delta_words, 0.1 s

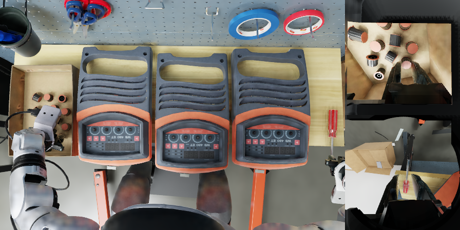R 436 818 -39, 21 92 32, -98 20 7, 27. L -348 836 21, 2 100 8, 97 0 -26, 20. Camera 855, -2 99 10, 100 2 0

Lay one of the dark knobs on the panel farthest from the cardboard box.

R right 1 up 8 away 1 cw 1 open 1 L right 2 up 2 tipaway 0 close 5
